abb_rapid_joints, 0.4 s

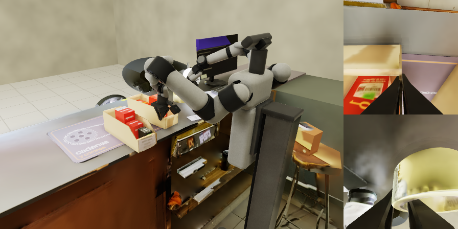R joints 40 150 58 -104 -5 -25 -45, 546 -252 75, 39 -15 -91, 35 94 -1, 19. L joints 41 152 71 -119 8 -33 -54, 425 104 60, 14 2 -99, -2 100 2, 3. Camera -430 939 615, 62 -67 -41, -73 -68 0
T_ROB_R: MoveAbsJ [40.4,149.9,57.9,-104.5,-5.4,-24.6,-44.6], vmax, fine, tool0;
T_ROB_R: g_MoveTo 19.5;
T_ROB_L: MoveAbsJ [41.0,151.8,71.2,-118.5,8.0,-33.1,-53.8], vmax, fine, tool0;
T_ROB_L: g_MoveTo 3.0;

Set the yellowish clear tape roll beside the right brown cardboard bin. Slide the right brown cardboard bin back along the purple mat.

T_ROB_R: g_MoveTo 0.0;
T_ROB_L: MoveAbsJ [41.4,152.5,70.8,-116.9,8.5,-33.8,-53.2], vmax, fine, tool0;
T_ROB_L: g_MoveTo 0.0;
